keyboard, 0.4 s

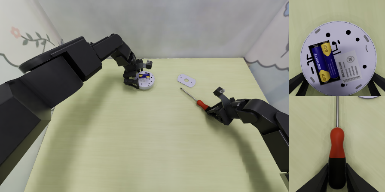R 302 534 232, -35 86 37, 75 2 66, 29. L -28 534 410, 37 93 -7, -18 0 -98, 94. Base. Camera 556, 0 86 50, 100 0 0

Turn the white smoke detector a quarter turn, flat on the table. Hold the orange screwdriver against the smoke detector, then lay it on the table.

R> d12 w3 e1 l1 x29 L> x12
